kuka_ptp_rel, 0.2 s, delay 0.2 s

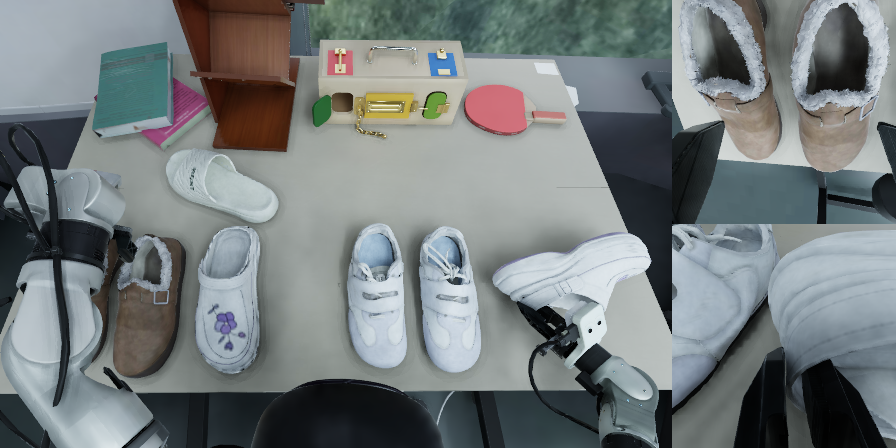R joints -5 -65 12 35 63 -18 59, 287 -302 59, 77 56 -29, 59 -81 -2, 9. L joints -114 66 -111 47 -34 80 -72, 292 368 173, 4 22 -98, -6 -97 -22, 81. Camera 89 6 688, 47 3 -88, 7 -100 0

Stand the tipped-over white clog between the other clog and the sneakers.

R: PTP_REL {A1 -0.33, A2 0.21, A3 0.07, A4 0.44, A5 -0.10, A6 -0.16, A7 0.20}
R: GRIP(0.0)
L: GRIP(80.7)
